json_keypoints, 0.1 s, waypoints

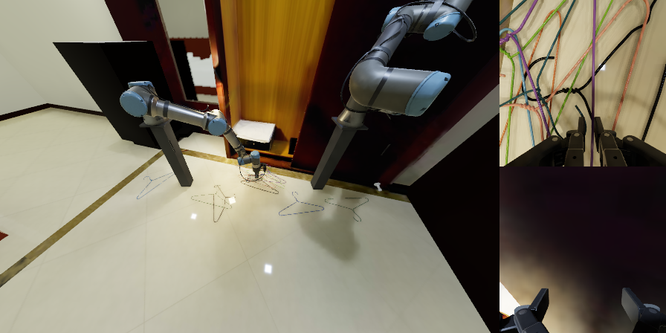R 149 -709 1064, 86 14 -49, 12 -99 -8, 87. L 46 -62 47, 1 -13 -99, -100 6 -2, 14. Camera -891 -8 1075, 73 2 -68, 3 -100 0
{"right": {"points": [46.0, -726.7, 1122.4, 143.1, -656.2, 1068.5, 155.7, -762.6, 1059.5]}, "left": {"points": [44.9, -46.9, 165.9, 29.2, -60.9, 46.5, 63.5, -62.9, 47.2]}}

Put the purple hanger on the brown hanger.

{"left": {"points": [39.1, -71.1, 164.2, 23.1, -94.9, 46.4, 57.9, -96.9, 47.2]}}
